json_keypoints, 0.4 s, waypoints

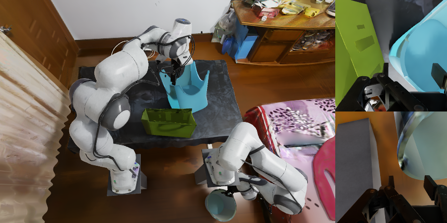R -164 -411 311, -3 57 -82, -98 14 13, 50. L 419 -48 1052, -14 7 -99, 90 -41 -16, 68. Camera -197 42 1842, 46 -3 -89, -7 -100 0
{"right": {"points": [-160.7, -480.2, 408.9, -129.6, -416.4, 306.0, -198.5, -406.3, 315.5]}, "left": {"points": [436.0, -57.3, 1170.2, 458.7, -66.5, 1044.7, 379.3, -30.4, 1058.8]}}

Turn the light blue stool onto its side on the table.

{"right": {"points": [-160.6, -480.4, 408.9, -129.3, -416.6, 305.9, -198.5, -406.5, 315.4]}, "left": {"points": [422.8, -58.2, 1102.3, 445.3, -67.6, 976.8, 366.2, -30.8, 991.0]}}
